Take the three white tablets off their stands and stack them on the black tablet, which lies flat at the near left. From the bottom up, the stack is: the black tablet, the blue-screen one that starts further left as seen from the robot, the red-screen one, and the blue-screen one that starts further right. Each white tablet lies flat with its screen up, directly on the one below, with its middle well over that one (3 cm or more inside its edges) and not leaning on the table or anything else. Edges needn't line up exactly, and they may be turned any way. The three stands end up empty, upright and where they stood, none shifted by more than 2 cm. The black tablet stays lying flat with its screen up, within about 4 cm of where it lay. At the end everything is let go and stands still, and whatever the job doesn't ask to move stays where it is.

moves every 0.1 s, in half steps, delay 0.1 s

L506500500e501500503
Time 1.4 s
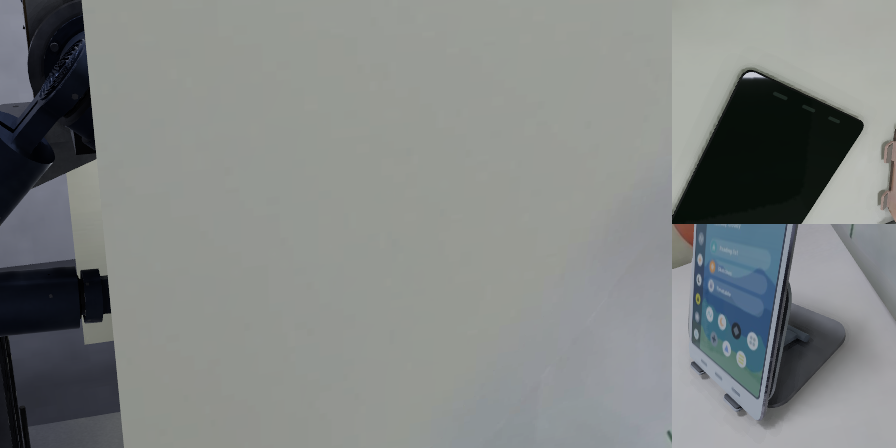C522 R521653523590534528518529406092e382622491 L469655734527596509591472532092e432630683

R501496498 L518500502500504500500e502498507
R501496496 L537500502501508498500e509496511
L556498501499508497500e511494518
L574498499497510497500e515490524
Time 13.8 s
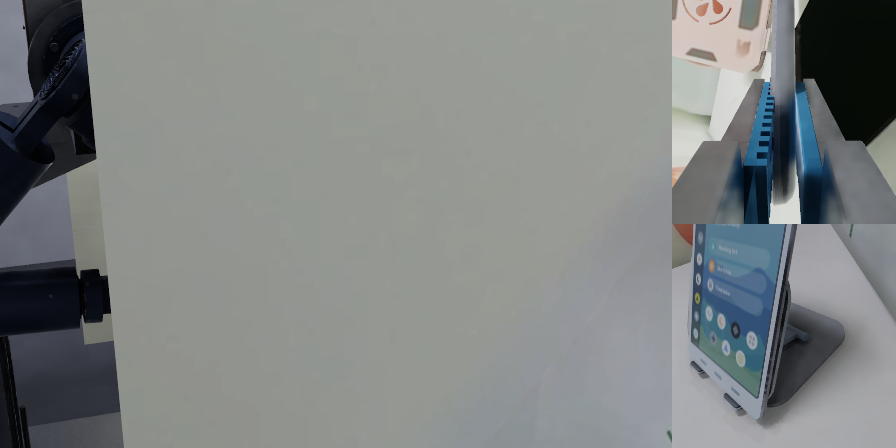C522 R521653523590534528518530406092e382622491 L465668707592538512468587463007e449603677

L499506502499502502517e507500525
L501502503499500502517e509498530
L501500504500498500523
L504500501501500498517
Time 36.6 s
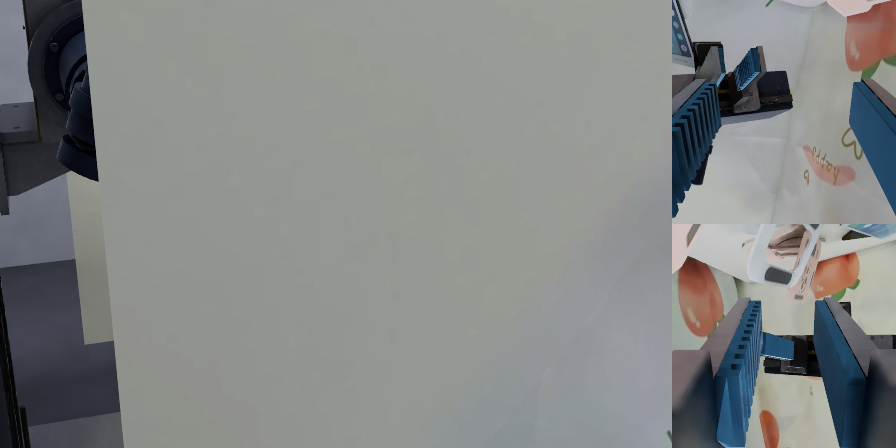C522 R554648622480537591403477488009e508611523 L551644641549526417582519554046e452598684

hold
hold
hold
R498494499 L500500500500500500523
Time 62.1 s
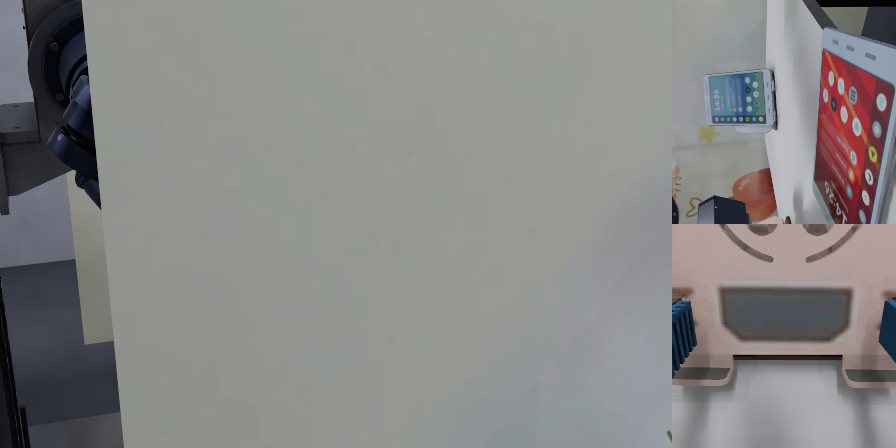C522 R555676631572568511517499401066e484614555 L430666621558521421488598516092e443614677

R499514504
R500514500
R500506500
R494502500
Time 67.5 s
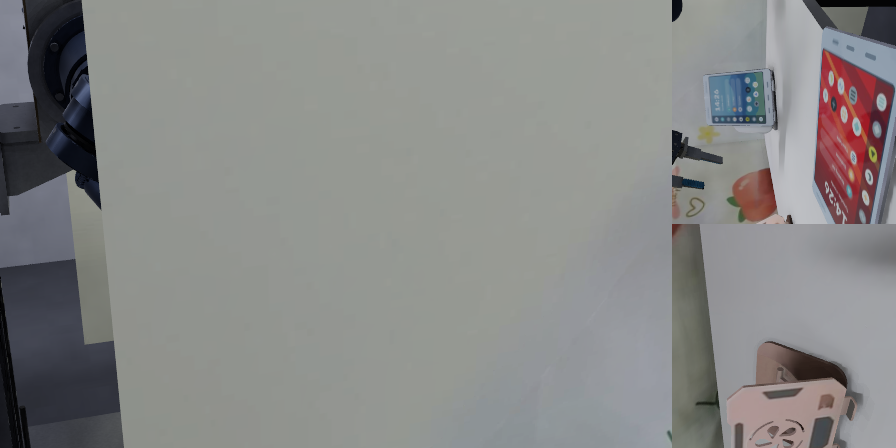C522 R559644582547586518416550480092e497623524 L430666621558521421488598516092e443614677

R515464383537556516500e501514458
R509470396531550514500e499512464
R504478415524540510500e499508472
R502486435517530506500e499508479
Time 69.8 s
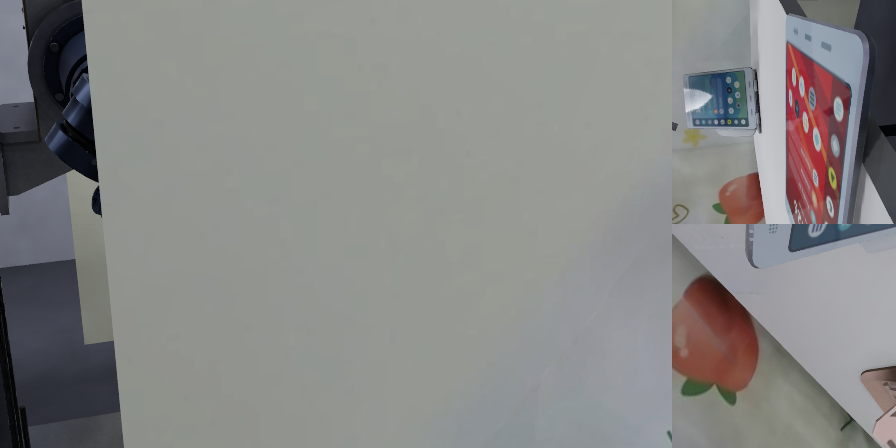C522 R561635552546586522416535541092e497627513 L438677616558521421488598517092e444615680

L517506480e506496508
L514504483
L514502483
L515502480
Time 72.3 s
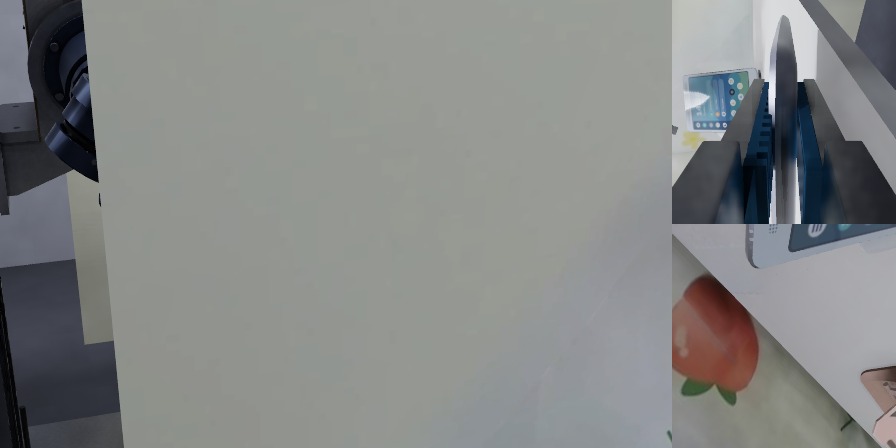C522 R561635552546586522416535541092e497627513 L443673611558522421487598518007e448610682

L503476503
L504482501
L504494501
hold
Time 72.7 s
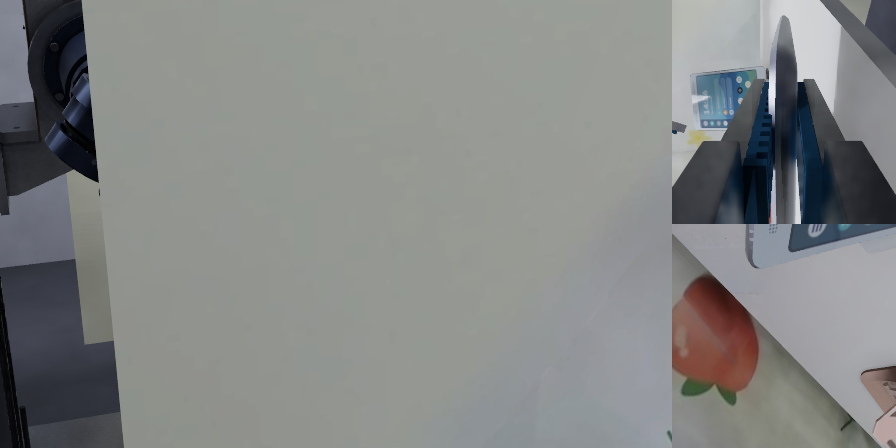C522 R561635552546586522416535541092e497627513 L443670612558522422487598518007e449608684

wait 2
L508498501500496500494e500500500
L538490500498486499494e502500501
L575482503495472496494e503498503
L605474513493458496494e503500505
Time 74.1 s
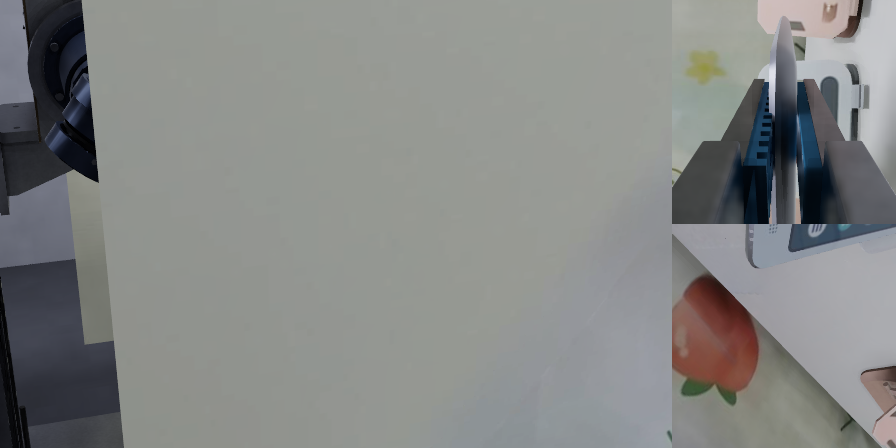C522 R561635552546586522416535541092e497627513 L501656648596522518480597485007e452606689

L502518631495430523494e504502520
L482522614494438525494e502502520
L470520591495448523494e503502518
L466518567495458522494e500502513
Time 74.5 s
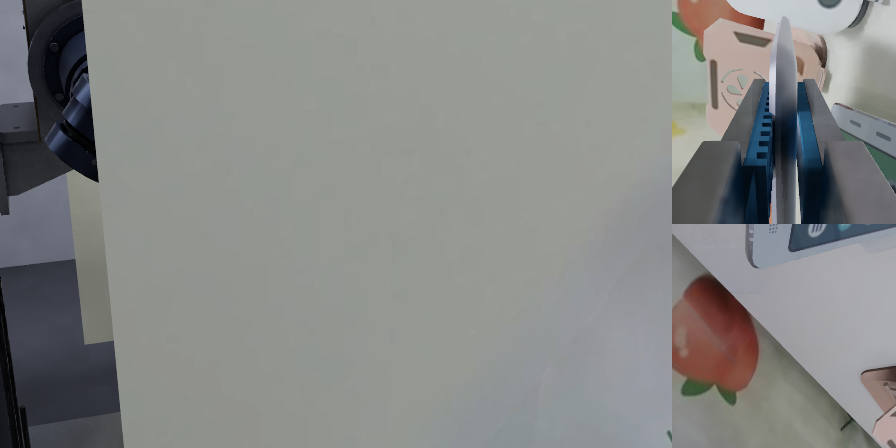C522 R561635552546586522416535541092e497627513 L501660675570539560475592469007e453607692

L471514545495470515494e501502511
L481508525497484510494e500502506
L492504510499494504494e499500502
hold
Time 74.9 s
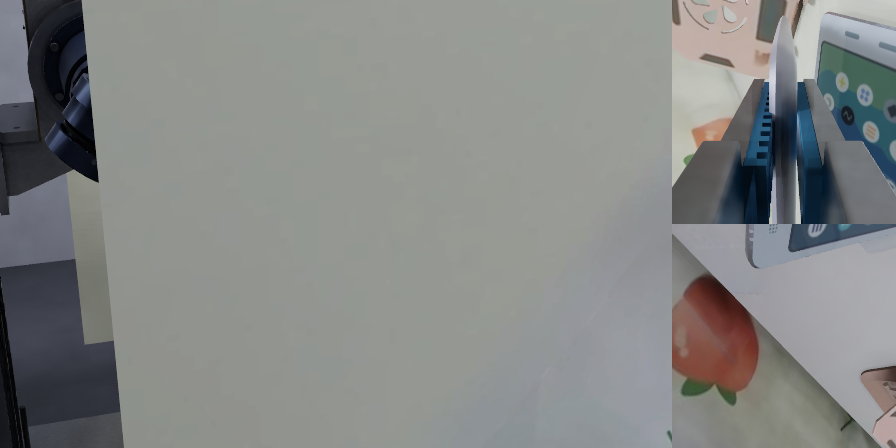C522 R561635552546586522416535541092e497627513 L496663683553547570472588461007e453607694

hold
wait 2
L497512501
L495522503
L495524503
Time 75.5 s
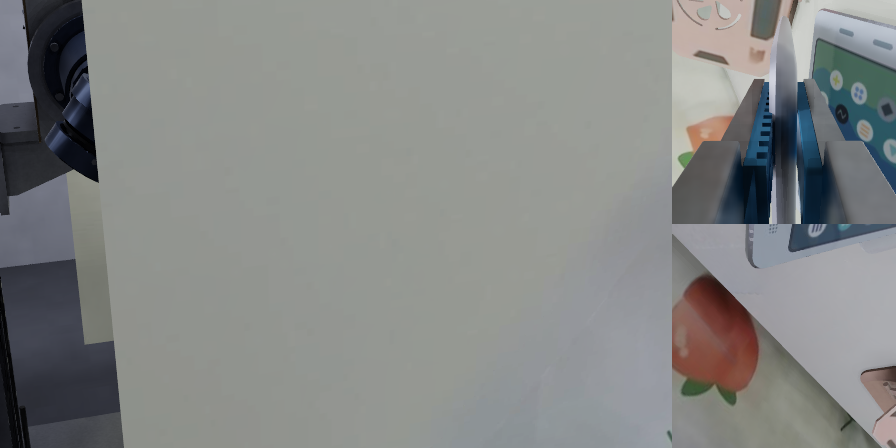C522 R561635552546586522416535541092e497627513 L496664684553548570473588461007e453608694

L497516501
L500510500e505488491
L501506503502500501517e509484492
L503500503500500500517
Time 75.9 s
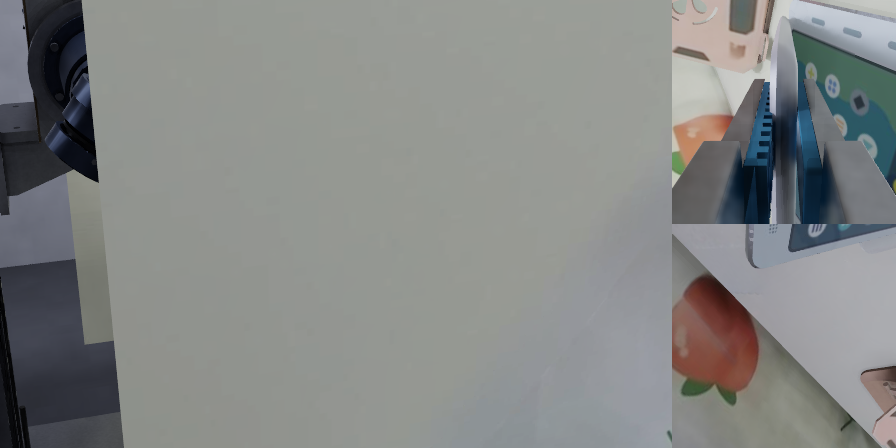C522 R561635552546586522416535541092e497627513 L495669684552548571471588461012e452608694

L501500503500500500523
L501500503500500500517
L501500503500500500520
L503500503500500500517
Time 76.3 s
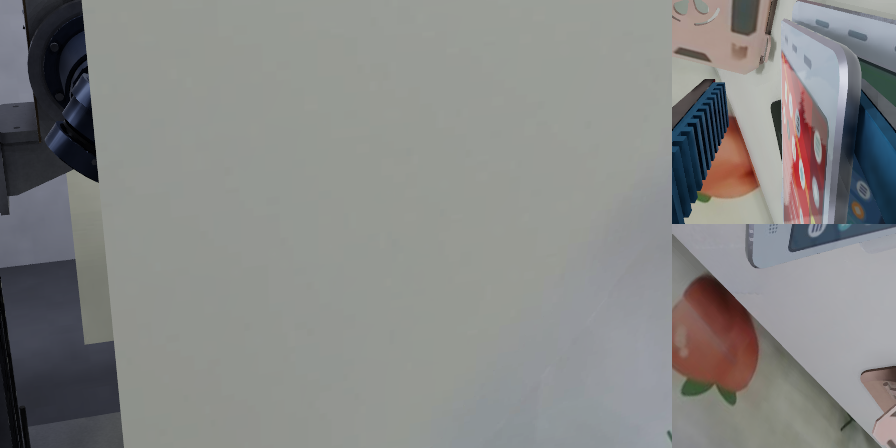C522 R561635552546586522416535541092e497627513 L495669685552548571472588462048e453607694

L503500503500500500520e508486496
L501500503500500500517e508484496
L501500503500500500520
L503500503499500497517
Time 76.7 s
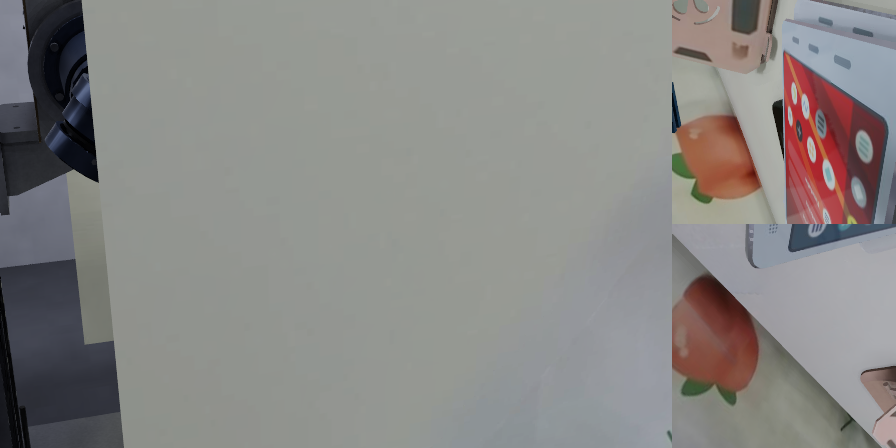C522 R561635552546586522416535541092e497627513 L496669685552548571471588462082e454605694

L501504503487500506500
L501506503477498518500
L499506497475498519500
L496508492474500517500
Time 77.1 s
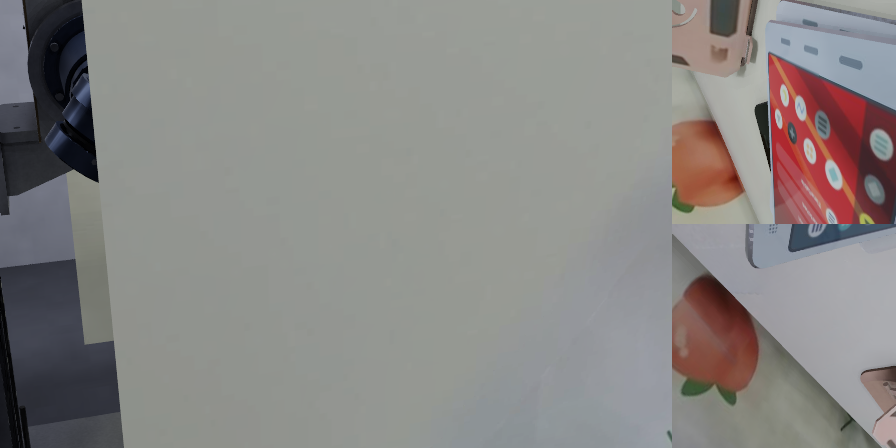C522 R561635552546586522416535541092e497627513 L496669686549557566466582455092e455603699

L491506489484500510500e510472516
L488502486e509480486
L488498484
L492500491
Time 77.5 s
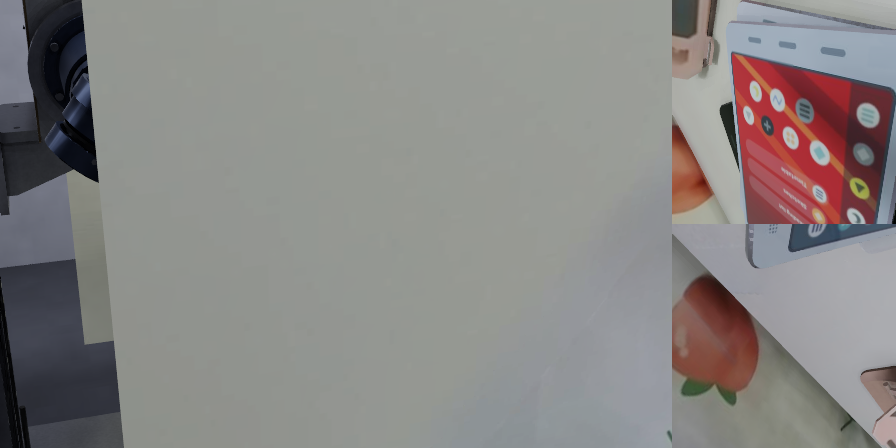C522 R561635552546586522416535541092e497627513 L494670683544568559460573445092e457598703

L494500492
L491500489
L492500487
L491500489e504492482
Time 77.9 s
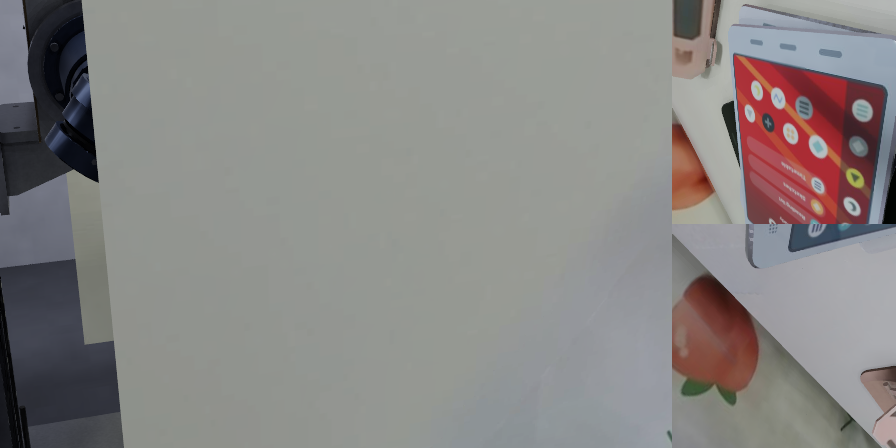C522 R561635552546586522416535541092e497627513 L493669680544568559460574445092e457597701

L492502491e505488485
L496490492
L496478492
L496476494
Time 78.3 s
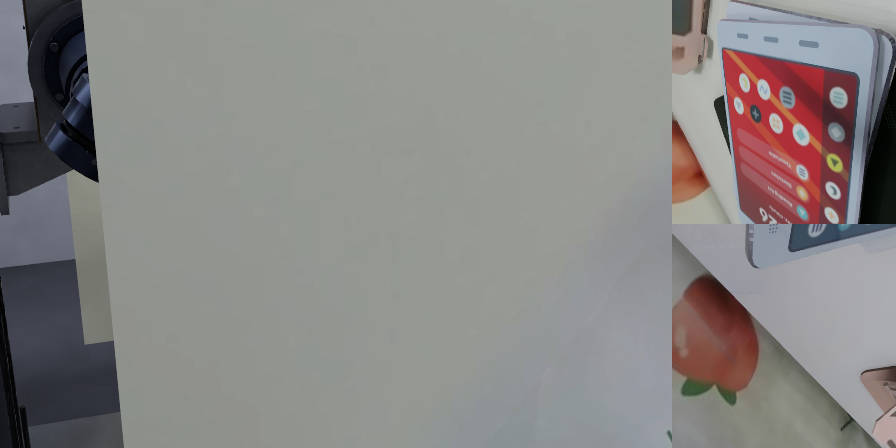C522 R561635552546586522416535541092e497627513 L491669679544568559459573446092e457596698

L496476494
L497486497
hold
hold
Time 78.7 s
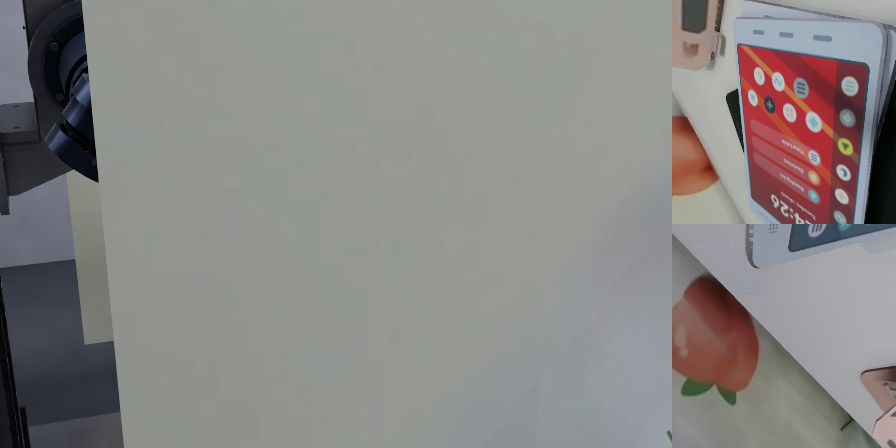C522 R561635552546586522416535541092e497627513 L490665678544568559459573446092e458594698

hold
L495492522505500504500e503492511
L477466577515500518500e505470548
L459432632524502529500e505442590
L449408652527504534500e497424606
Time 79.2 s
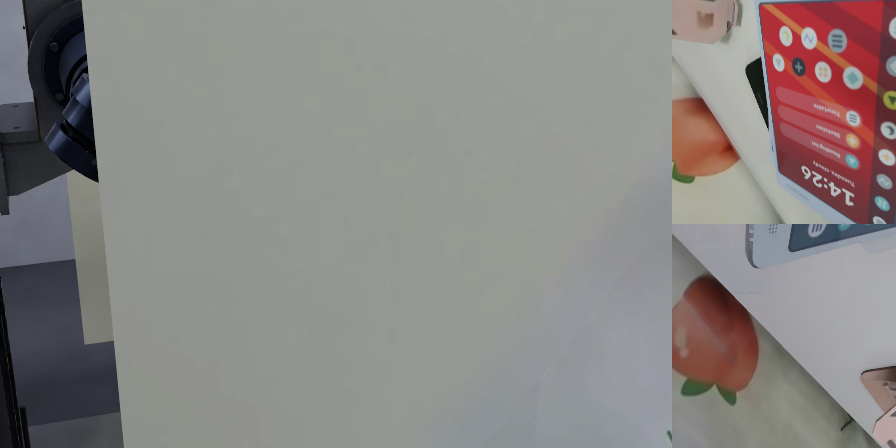C522 R561635552546586522416535541092e497627513 L486660689538567564452573452092e458590705

L446406634524502531500e490424596
L462434586515500519500e488448561
L487474534504500506500e494478525
L500496506
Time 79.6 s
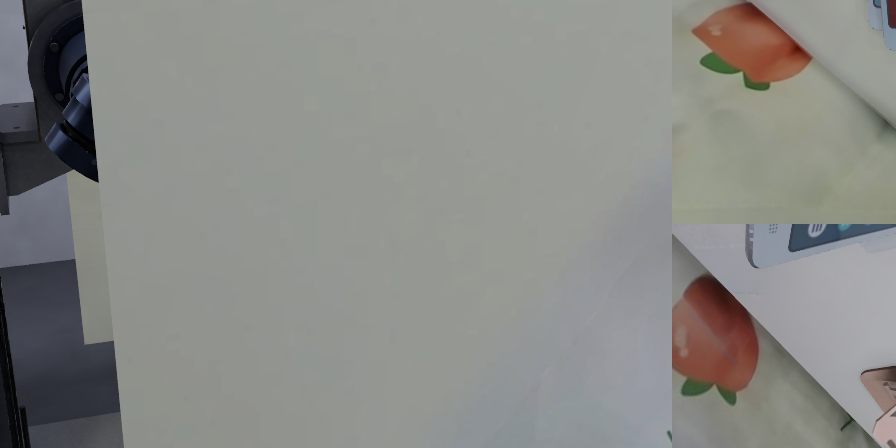C522 R561635552546586522416535541092e497627513 L477644712527563572438569463092e457577721

hold
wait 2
R499514491510508508500e494508487
R492540466535526522500e476528458
R488550446551538529500e459542438
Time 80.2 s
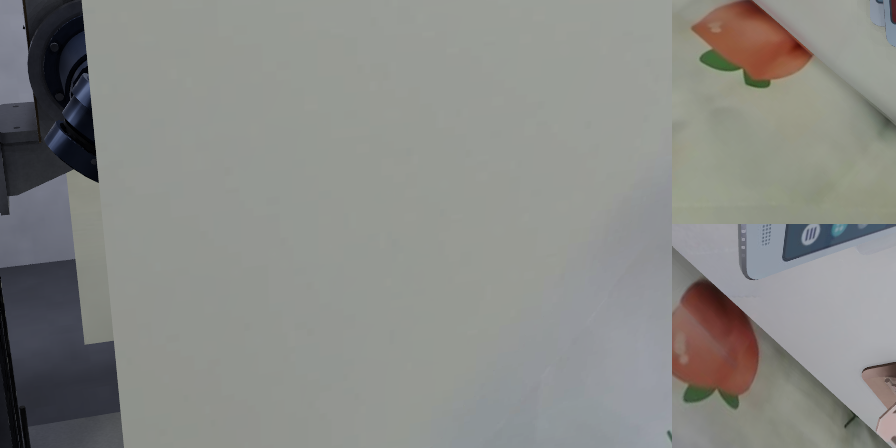C522 R561638550543586526417527549092e496628511 L477644712527563572438569463092e457577722

R490538453539532521500e464532450
R496514480517514507500e484514478
R499504496
hold
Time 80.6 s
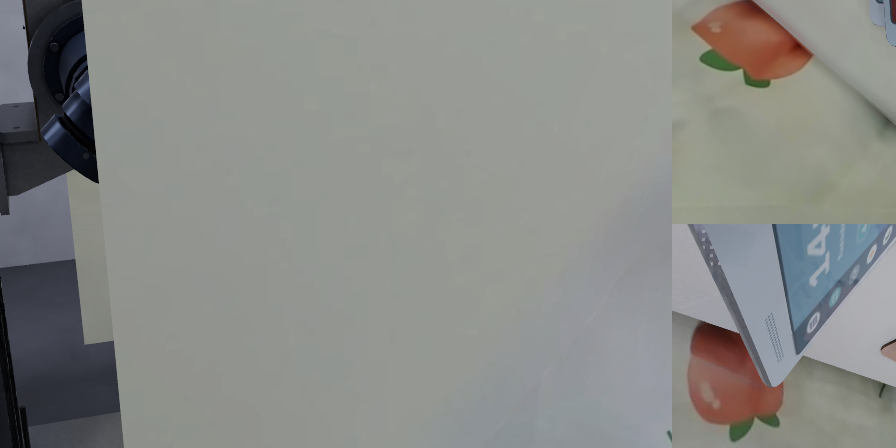C522 R559644542538584538425504566092e490634502 L477644712527563572438569463092e457577722

hold
hold
R499506510
R498512518
R500516519
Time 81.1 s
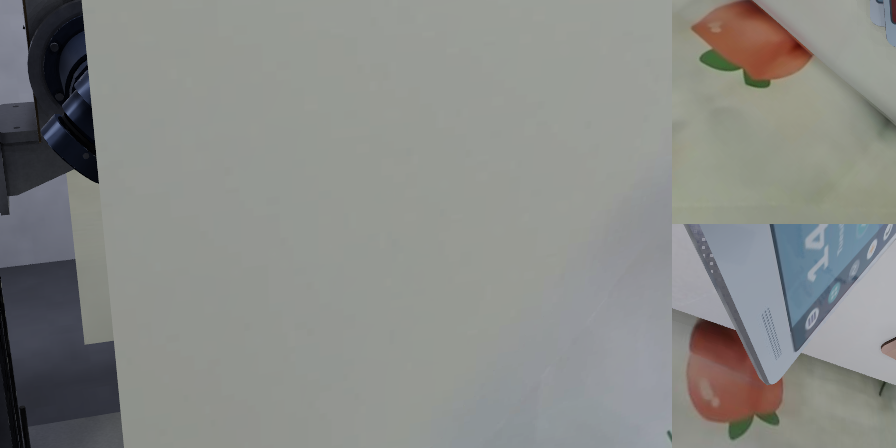C522 R560645543539584539425504566092e489634503 L477644712527563572438569463092e457577722

R500516519498498499500
R498516520
R498516520
R498516518
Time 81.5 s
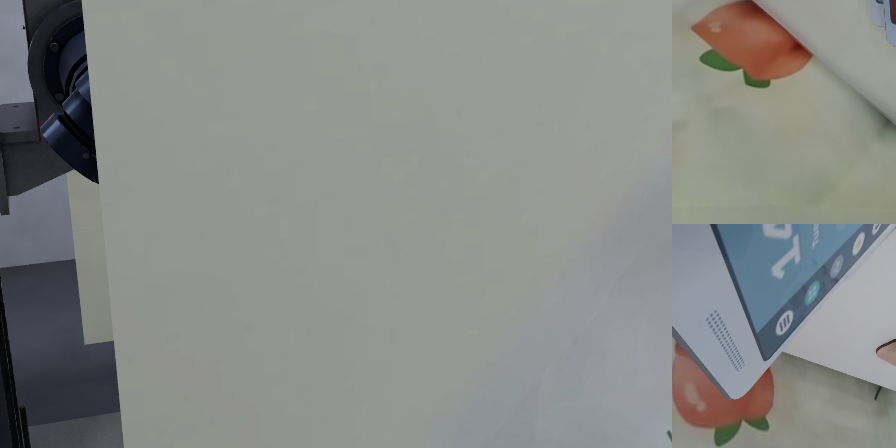C522 R559648548539584538425505566092e487636505 L477644712527563572438569463092e457577722

R500516519
R493498515502498501490
R487482508505496504490
R492486504
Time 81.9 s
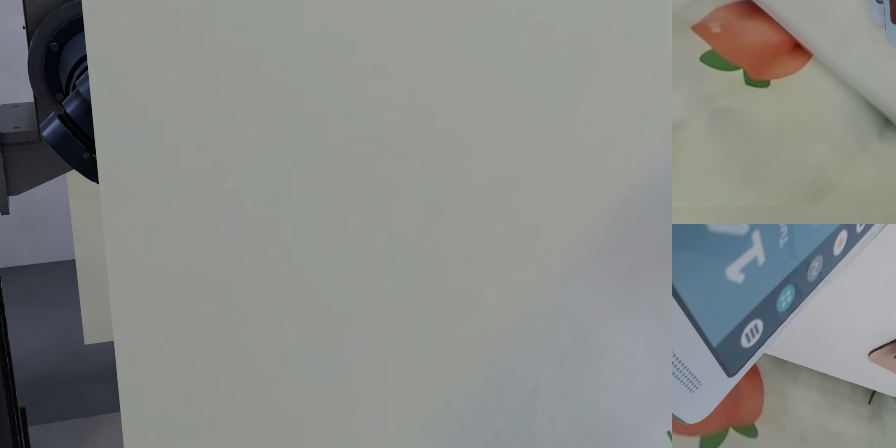C522 R558650551538584539424504565084e486637506 L477644712527563572438569463092e457577722

R492486506504498501489
R485480508506496502489
R491488503
R492490506503498503488
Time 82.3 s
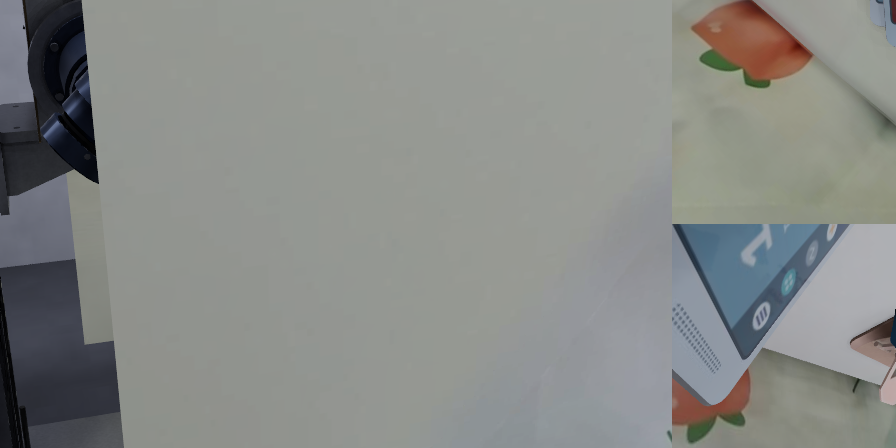C522 R556646552535583543422500563074e488636507 L477644712527563572438569463092e457577722

R485484508505496504488
R482482509505496504486
R482482511505496504489
R482484511508494502487
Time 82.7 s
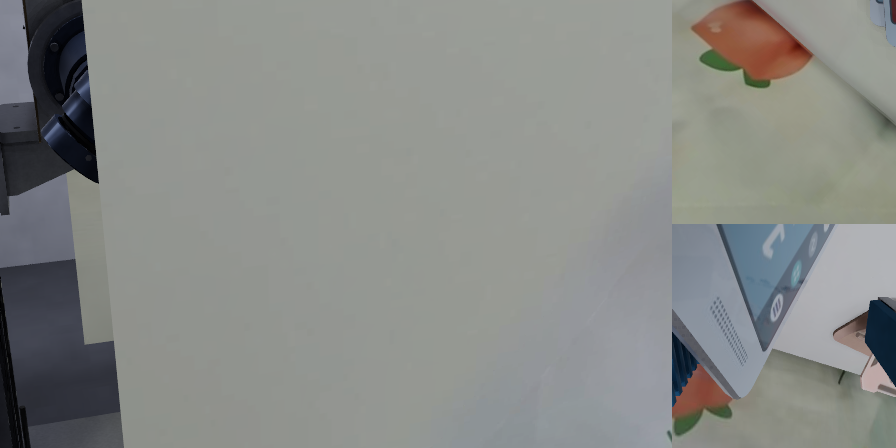C522 R553643554532583547421496561055e489635508 L477644712527563572438569463092e457577722

R482486511508496502489
R482488511505496504486
R482490511505496504488
R491494508e502498486
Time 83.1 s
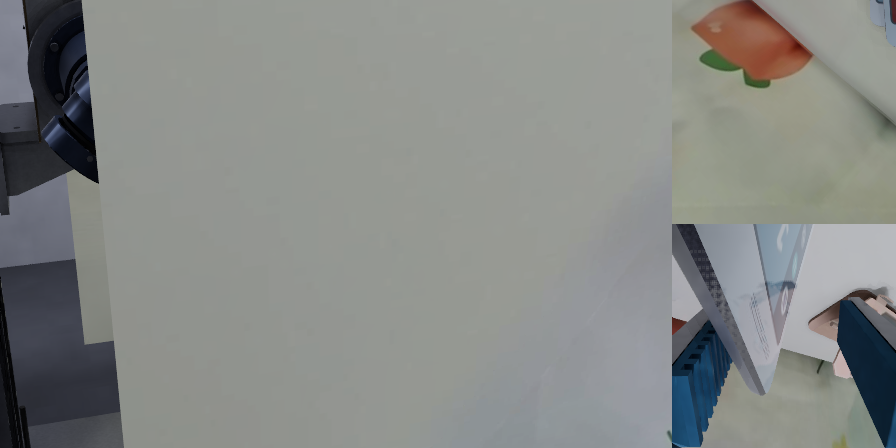C522 R549640556528581552419491558035e490634509 L477644712527563572438569463092e457577722

R491496508503498503489e502500482
R486496506503496503489
R489496507504496501500
R497498503502498501476
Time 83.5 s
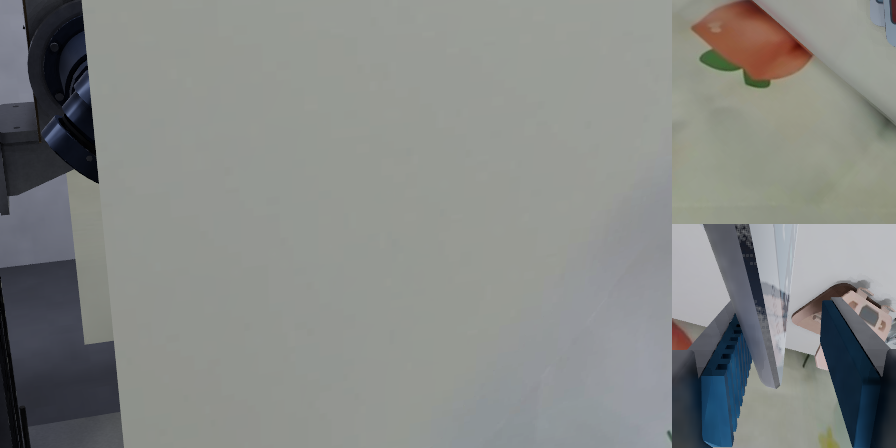C522 R546639558526580555418488556023e490634508 L477644712527563572438569463092e457577722

R498500499500500500477
R500500500500500500493
R500500500500500500493
R500502500500500500493
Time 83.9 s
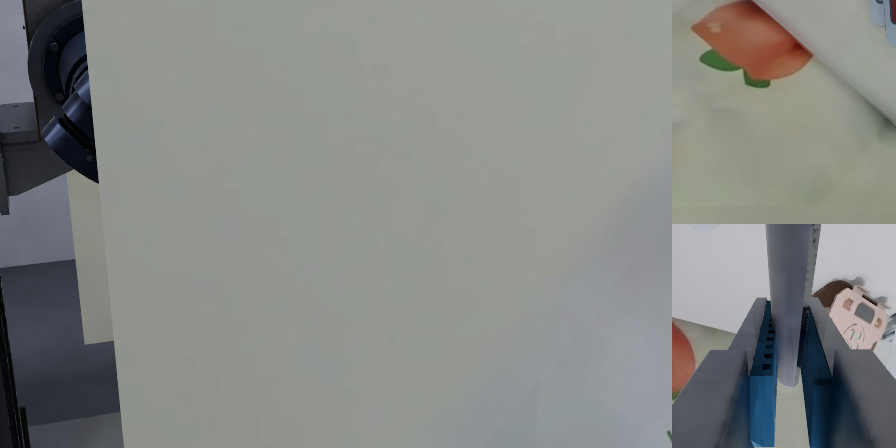C522 R546638559525579555418488556007e490634508 L477644712527563572438569463092e457577722

R505490497
R508478494
R505484497
R497484501e510490482
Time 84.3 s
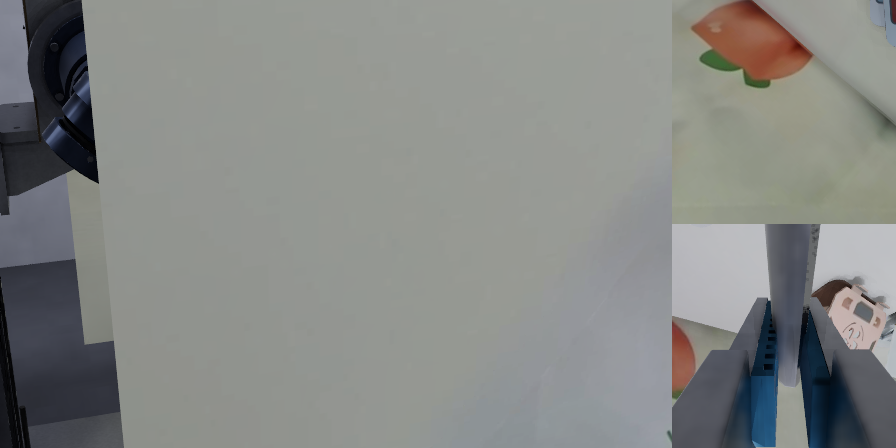C522 R546637558525580555418487555007e492632508 L477644712527563572438569463092e457577722

R494478504e515488480
R494476504
R494476504
R497486501
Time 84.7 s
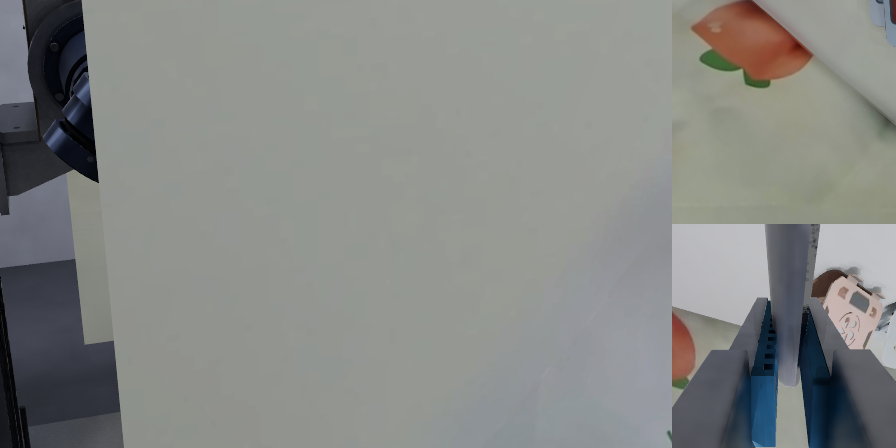C522 R546632559525580555418487556007e495630506 L477644712527563572438569463092e457577722

Re501498490
Re499500489
hold
hold
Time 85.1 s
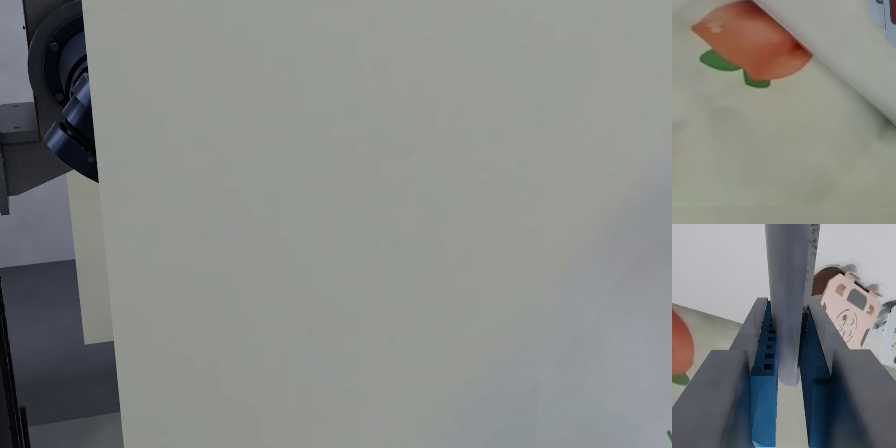C522 R545631559525580555418487555007e496629506 L477644712527563572438569463092e457577722

hold
R501502511504502501494e495504503
R500504538513510506494e487512513
R502508572522518516494e477518524
R501510601532522523494e468524534
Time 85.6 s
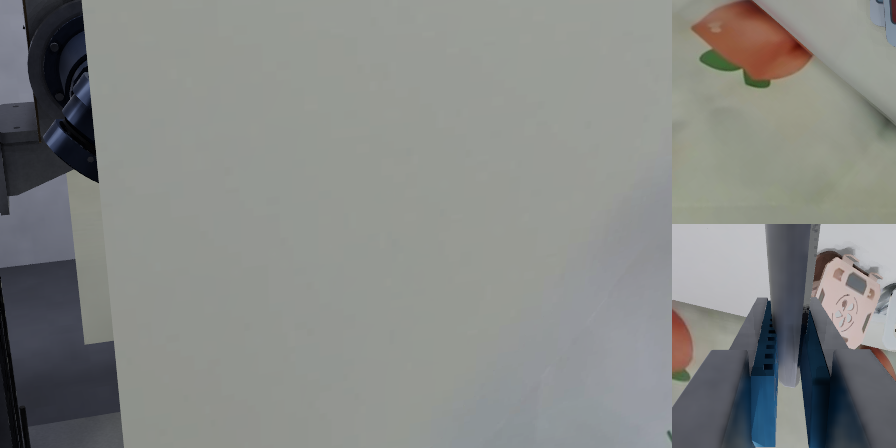C522 R546631565526576559422480559007e493631507 L477644712527563572438569463092e457577722

R497510619539528528494e457530541
R494506628543532531494e447532546
R492502630545532536494e443530547
R487500624546530538494e441526546
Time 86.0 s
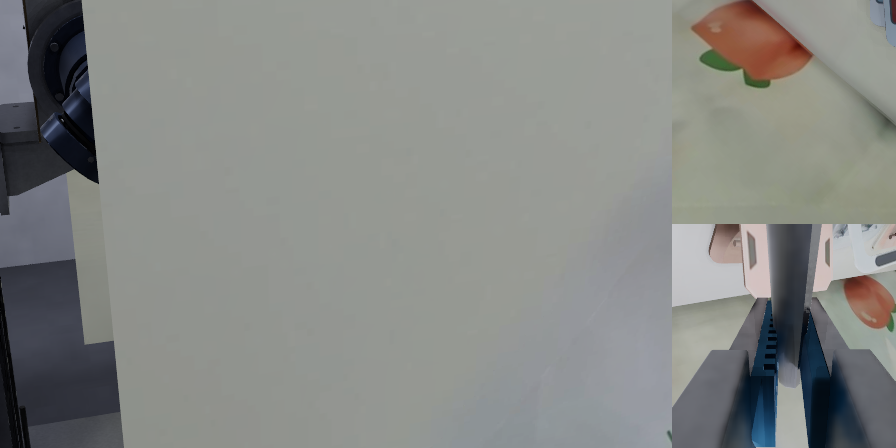C522 R546632591526561575445446563007e484637516 L477644712527563572438569463092e457577722

R486494615545528538494e439524545
R484490600541526536494e443518540
R487488580536520531494e450512532
R488490557526514523494e462508526
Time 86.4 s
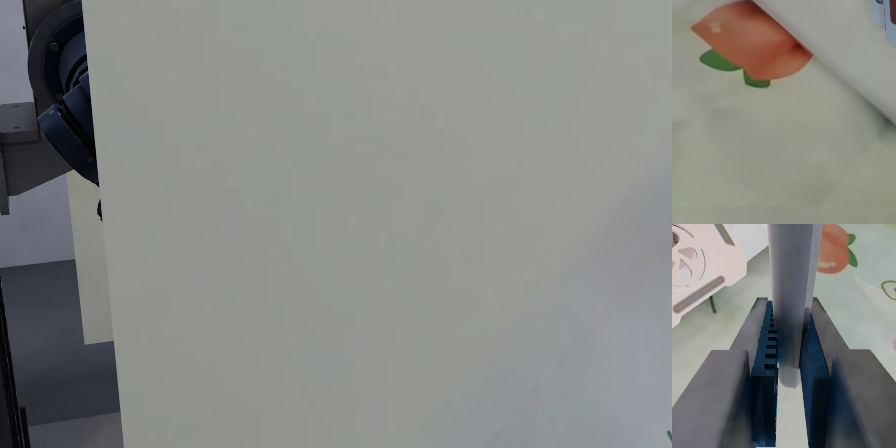C522 R543631615529542586477416549007e472641525 L477644712527563572438569463092e457577722

R492494531514508515494e478504516
R499498510504504506494e492502506
R499500502
hold
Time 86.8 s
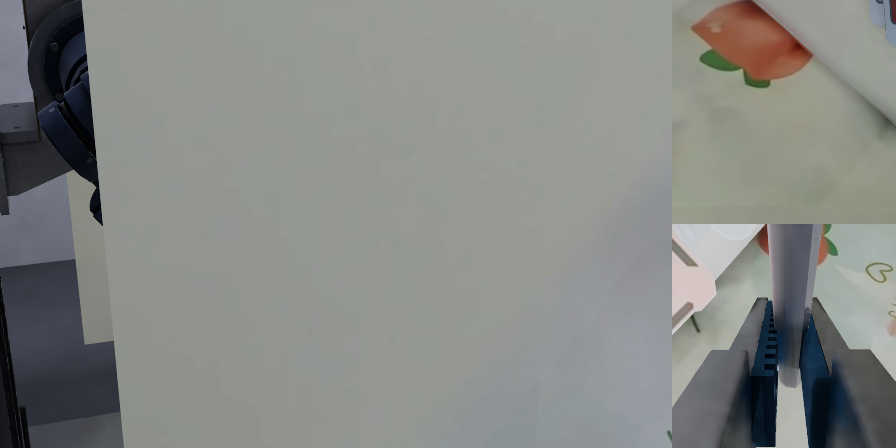C522 R542630620530537588487410542007e468642528 L477644712527563572438569463092e457577722

hold
hold
R501502509e502500501
R500508534501502504494e503496505
R495518561501504509494e504492514
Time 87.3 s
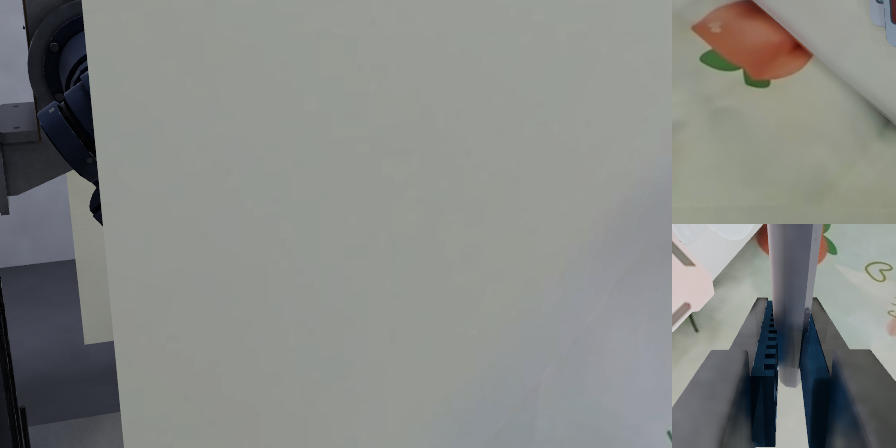C522 R542631622530537588489410542007e468642529 L477644712527563572438569463092e457577722

R488528589501504509494e506490521
R482534608499506508494e508484526
R472540619498506506494e508482532
R459540627499504502494e507480536
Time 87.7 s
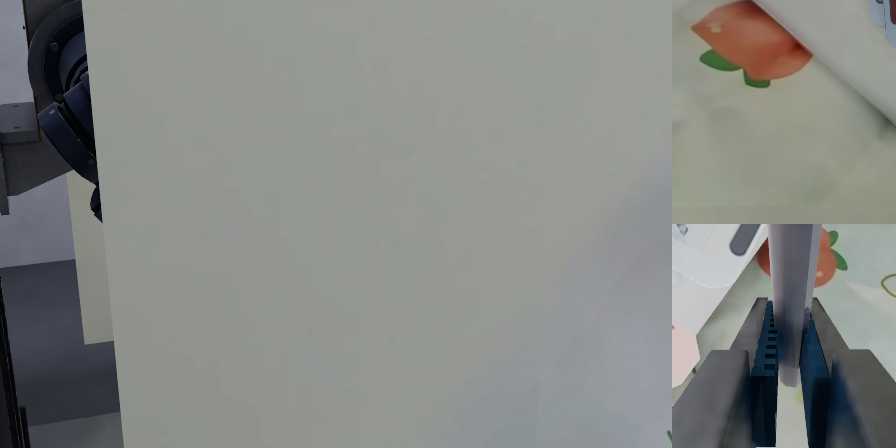C522 R539638643532539586497409542007e469639533 L477644712527563572438569463092e457577722

R446542628503500499494e505478537
R433538621504496493494e503478537
R422540611505492491494e503476537
R415538599504486489494e501476536
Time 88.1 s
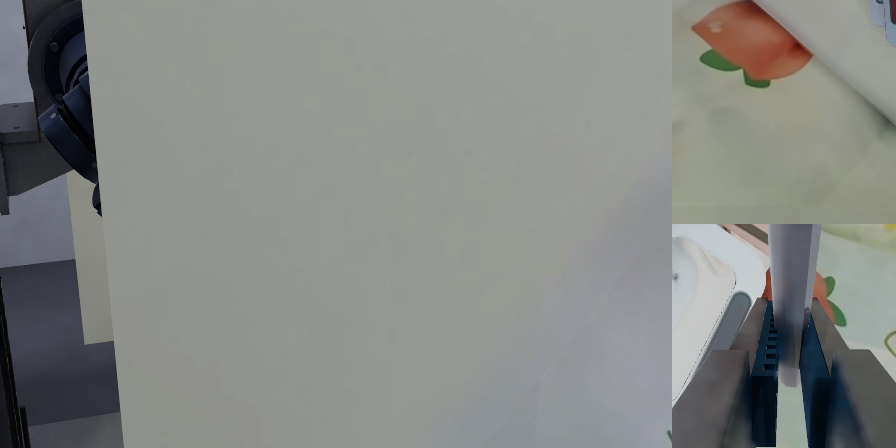C522 R526648670532537587496408540007e470635541 L477644712527563572438569463092e457577722

R417536582504484489494e498478533
R420532566503482490494e497480528
R430530547502482492494e496484524
R448524531502488494494e497490516
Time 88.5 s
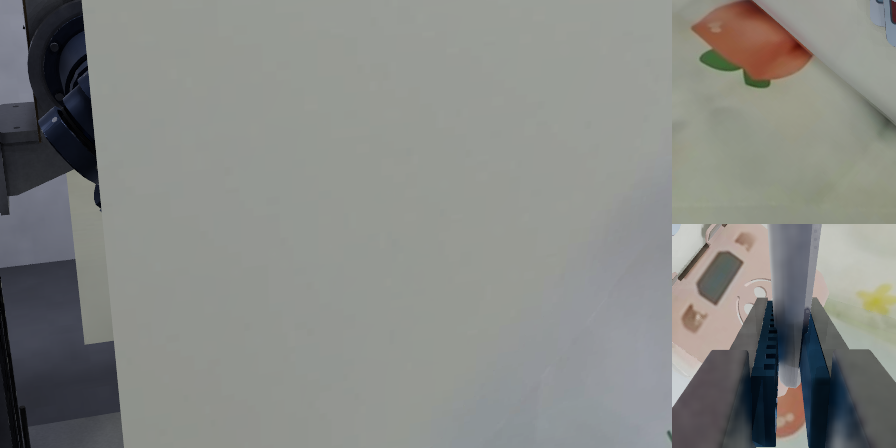C522 R509656686523532592485408536007e470630548 L477644712527563572438569463092e457577722

R469514517501492496494e499494510
R487504506e499498504
hold
hold
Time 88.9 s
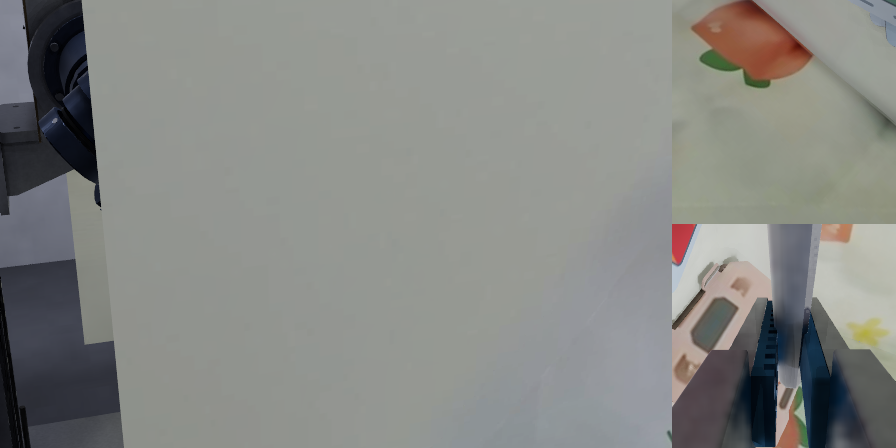C522 R503658690519531593481408535007e469629550 L477644712527563572438569463092e457577722

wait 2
R500512500
R501524498
R500522500497502501494
R499514502
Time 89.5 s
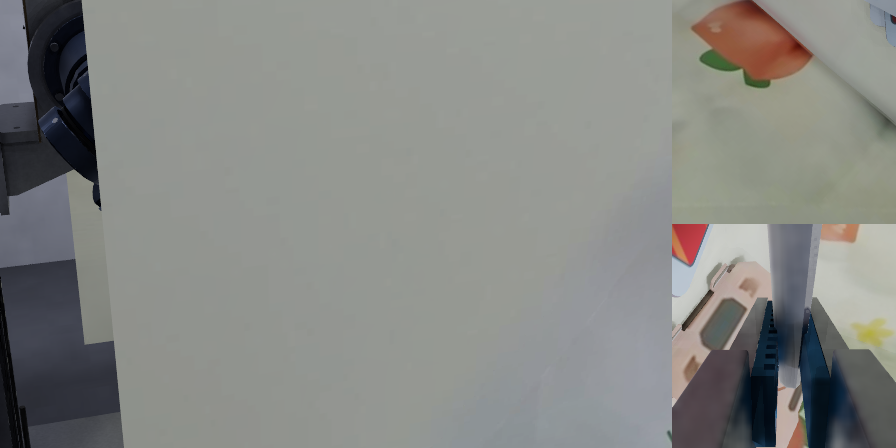C522 R504661690520531593481408535007e468629550 L477644712527563572438569463092e457577722

R498510499
R500508500499498497517
R499508502497498497517
R499508502498500499524
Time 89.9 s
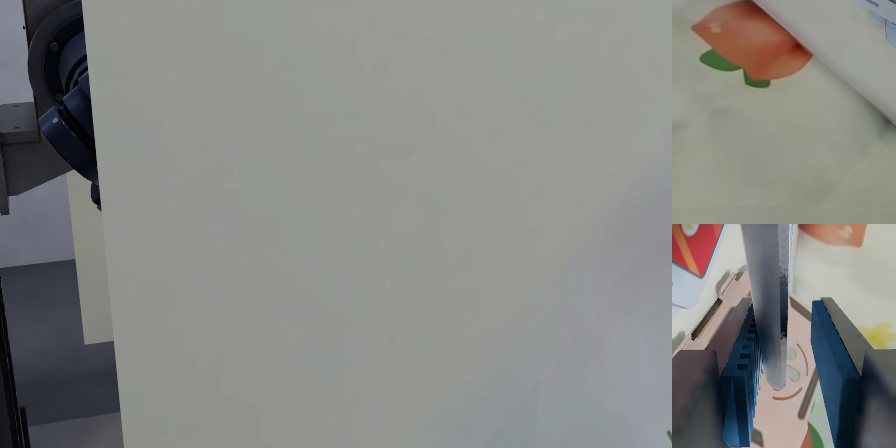C522 R503663690519532593482408536020e467629551 L477644712527563572438569463092e457577722

R499506502499500497517
R497506501497500497520
R499506502496500499516
R499508502496500499520
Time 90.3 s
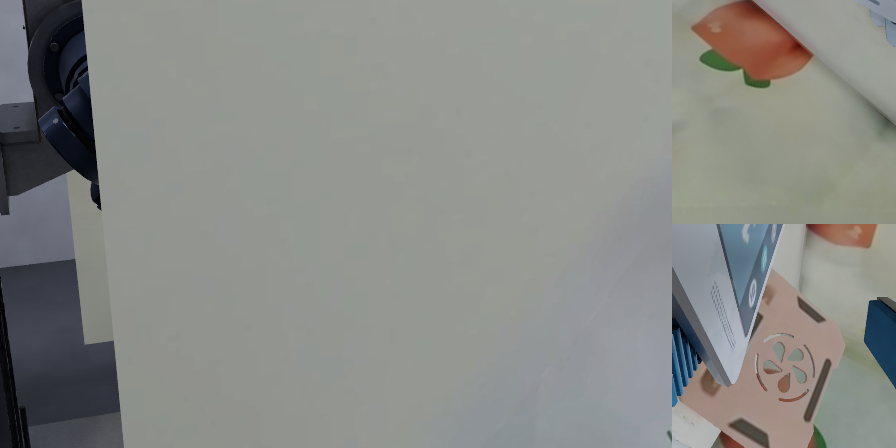C522 R503665690520534592480409538057e466628552 L477644712527563572438569463092e457577722

R497506501497500497517
R499506502497500497520
R499508502496500499516
R497506503483500493500
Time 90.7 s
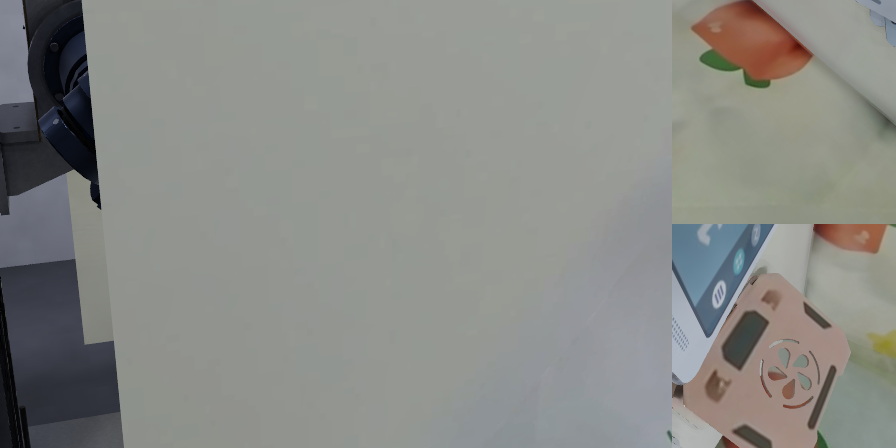C522 R502666691520535591479410539091e467627554 L477644712527563572438569463092e457577722

R496506505471500484500
R503506499468500481500e553446524
R506506494468500481500e550440527
R513502485481498488500
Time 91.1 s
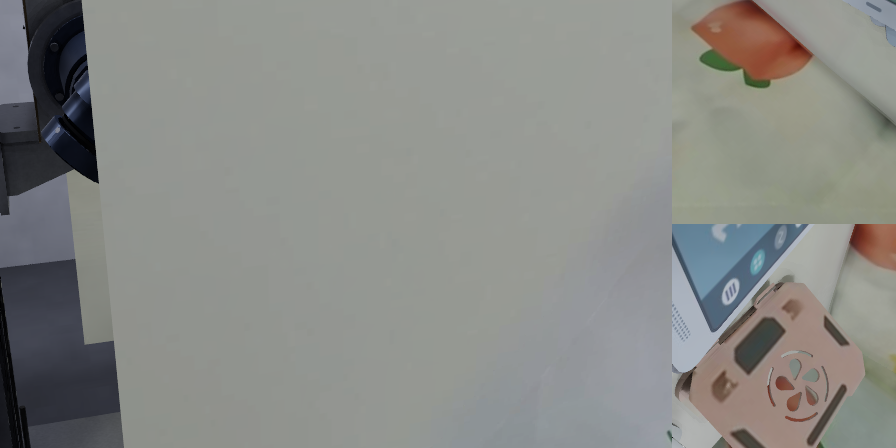C522 R502667691525551583471423556092e473620557 L477644712527563572438569463092e457577722

R512498483
R510502482
R508502488
R508500490
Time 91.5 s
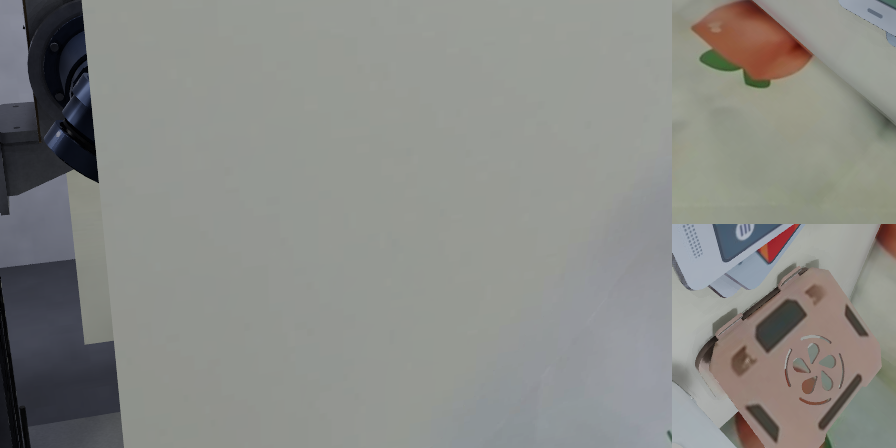C522 R504667688526554580468427560092e479617556 L477644712527563572438569463092e457577722

R509500486
R509502484
R508502488
R506502489e518494491
